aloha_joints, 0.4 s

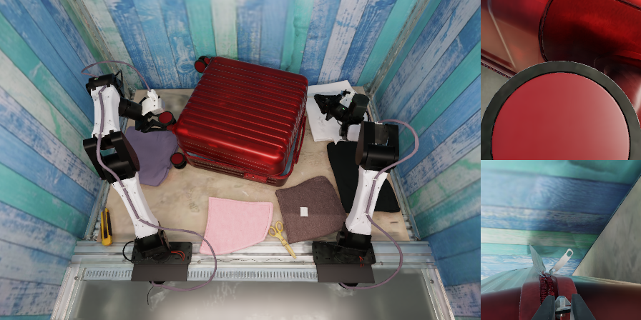R joints -9 133 80 45 -49 79, 592 -276 125, 77 63 -11, -4 -13 -99, 9. L joints 17 125 124 -94 43 103, 418 313 196, 14 -67 -73, -99 -15 -6, 54. Camera -170 18 947, 50 2 -87, 0 -100 -2
[0.299, 2.184, 2.158, -1.632, 0.759, 1.793, 0.60, -0.163, 2.326, 1.388, 0.777, -0.853, 1.383, 0.09]

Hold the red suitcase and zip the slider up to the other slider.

[0.300, 2.184, 2.156, -1.631, 0.760, 1.795, 0.30, -0.179, 2.567, 1.701, 0.831, -1.174, 1.570, 0.00]
